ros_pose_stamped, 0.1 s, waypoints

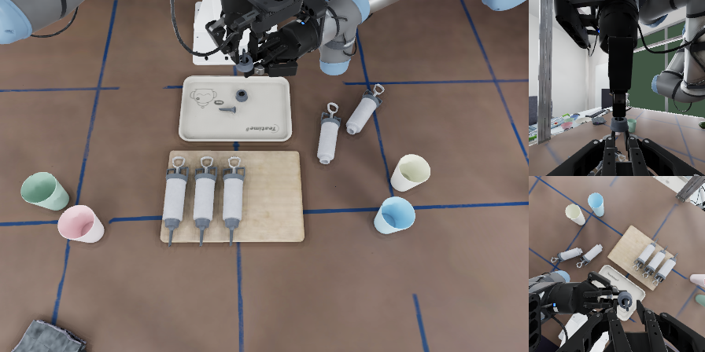R 380 21 318, 0 0 -100, 56 -83 0, 42. L 375 25 269, 56 -83 0, -83 -56 0, 19. Camera 861 11 809, -41 6 -91, 6 100 4
right_pose: {position: {x: 0.3805, y: 0.0214, z: 0.3176}, orientation: {x: 0.956, y: 0.292, z: -0.001, w: 0.000}}
right_gripper: {position: 0.0421}
left_pose: {position: {x: 0.3749, y: 0.0248, z: 0.2687}, orientation: {x: 0.623, y: -0.331, z: 0.626, w: 0.331}}
left_gripper: {position: 0.0192}

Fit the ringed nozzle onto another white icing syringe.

right_pose: {position: {x: 0.3797, y: 0.0214, z: 0.3169}, orientation: {x: 0.955, y: 0.297, z: 0.003, w: 0.000}}
right_gripper: {position: 0.0014}
left_pose: {position: {x: 0.3757, y: 0.0242, z: 0.2688}, orientation: {x: 0.625, y: -0.332, z: 0.625, w: 0.329}}
left_gripper: {position: 0.0000}
